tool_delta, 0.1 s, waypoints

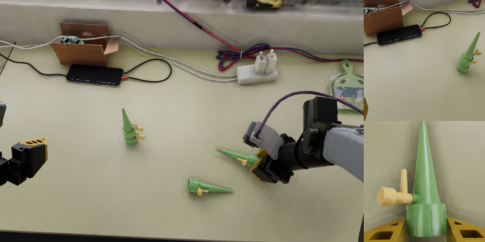R 176 674 313, -50 83 25, 47 1 88, 27. L -288 485 282, 37 47 80, 91 -1 -42, 93. Camera 699, 0 84 54, 100 0 0

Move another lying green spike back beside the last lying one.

R499498502501500501476 L501500500500500500500
